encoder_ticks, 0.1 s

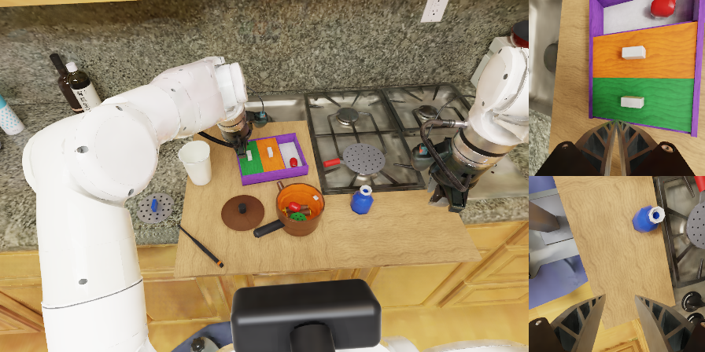R joints 95 -68 -97 -111 73 14 62, 344 -309 210, 17 0 -99, 95 -25 16, 32. L joints -38 -85 62 -66 -84 25 -40, 624 83 111, 39 -8 -92, -91 -17 -38, 0. Camera -21 27 722, 65 -1 -76, -4 -100 -3
3127,1278,943,786,2881,2204,2748,32,1616,1078,2758,1303,1095,2328,1597,0

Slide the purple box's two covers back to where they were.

3129,1280,944,786,2882,2204,2750,31,1632,1078,2755,1300,1092,2329,1615,0
